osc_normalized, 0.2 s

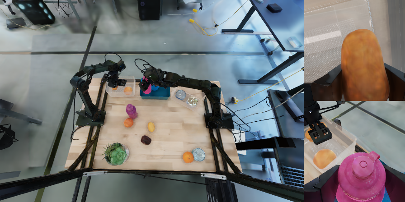R 234 70 237, 56 55 -62, 70 -71 0, 47. L 289 344 67, 1 23 -97, 20 95 23, 39. Camera -256 21 933, 42 1 -91, 2 -100 0

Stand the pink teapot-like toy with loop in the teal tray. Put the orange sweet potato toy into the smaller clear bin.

[0.017, -0.002, -0.222, -0.006, -0.002, -0.015, 0.94, 0.003, 0.004, -0.091, -0.001, -0.006, 0.007, 1.00]
